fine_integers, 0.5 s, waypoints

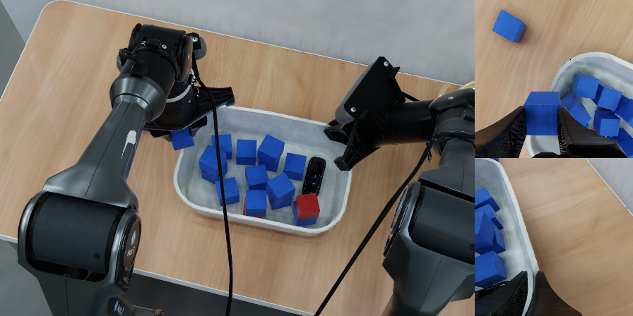R 379 -51 68, 15 66 -73, 94 -33 -11, 10. L 292 170 120, 7 0 -100, 50 -87 3, 29. Camera -115 -28 959, 41 11 -90, 26 -97 0
37935,-5054,6825,-21003,-14173,-7299,975,29175,16957,12014,30185,8056,1150,2930

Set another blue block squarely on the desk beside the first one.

37935,-5055,6826,-20998,-14196,-7282,522,34194,27465,10642,31591,2496,1161,40
